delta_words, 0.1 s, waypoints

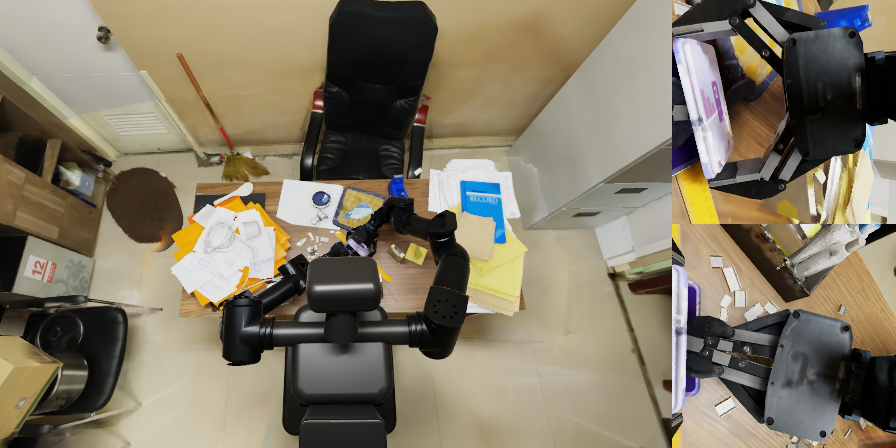R 84 1357 390, -41 81 -41, -71 0 71, 99. L 79 1363 388, 77 46 44, 50 0 -87, 0. Camera 1388, 0 94 35, 100 0 0

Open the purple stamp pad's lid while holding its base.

R down 6 near 4 tipaway 0 open 8 L down 6 away 2 tipaway 0
